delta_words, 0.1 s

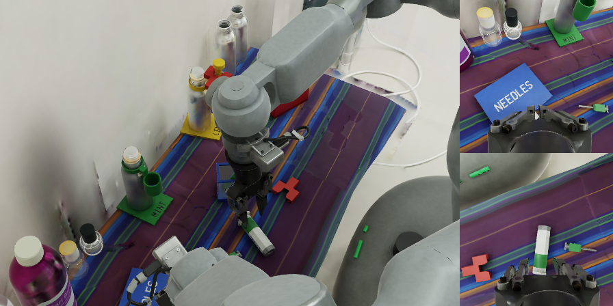R 45 1009 642, 10 99 -9, -74 1 -68, 40. L -103 1006 484, -24 89 39, 76 -8 64, 5. Camera 1068, 0 78 62, 100 0 0

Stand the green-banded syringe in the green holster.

R down 6 away 2 cw 3 open 1 L right 0 open 1
